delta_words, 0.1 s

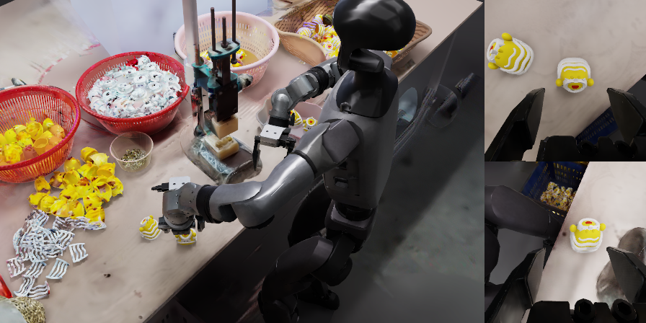R 67 935 853, -19 80 -57, -95 1 32, 63. L -133 940 675, 0 94 34, 100 -1 4, 64. Camera 1004, 0 73 68, 100 0 0

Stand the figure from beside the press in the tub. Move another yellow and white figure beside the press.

R left 26 down 5 near 20 tipaway 0 open 1 L right 0 open 1
